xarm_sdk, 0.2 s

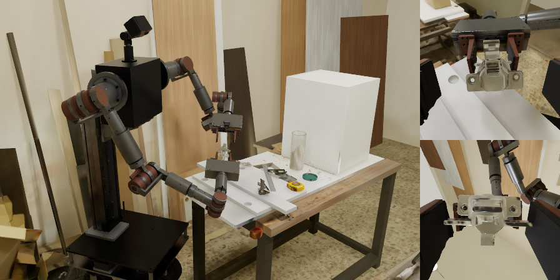R 439 -55 210, -27 94 21, -95 -29 10, 52. L 426 17 266, 20 -85 -48, -96 -26 7, 71. Camera 941 -1617 887, -32 88 -34, 94 34 0
right.set_servo_cartesian([439.1, -54.9, 210.1, 24.2, 76.5, 130.6])
right.set_gripper_position(614)
left.set_servo_cartesian([425.9, 16.5, 265.7, 172.0, -61.1, -67.6])
left.set_gripper_position(841)

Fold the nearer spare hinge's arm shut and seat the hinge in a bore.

right.set_servo_cartesian([439.2, -54.9, 210.1, 24.2, 76.5, 130.6])
right.set_gripper_position(552)
left.set_servo_cartesian([426.5, 26.2, 251.2, 168.7, -57.6, -63.3])
left.set_gripper_position(850)
